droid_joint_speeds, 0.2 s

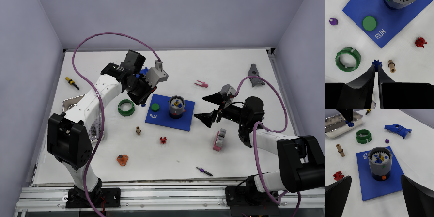R joints 9 80 24 53 -53 -2, 313 -119 163, 47 88 -4, 88 -47 -3, 85. L joints -26 99 90 -55 14 28, 341 111 165, 25 -42 -87, -84 -54 2, 6. Camera -155 47 969, 50 -1 -87, -1 -100 1

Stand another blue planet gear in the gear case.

[-0.05, 0.05, -0.03, 0.17, -0.09, 0.01, 0.00, -0.14, 0.24, 0.30, -0.08, 0.04, 0.01, 1.00]
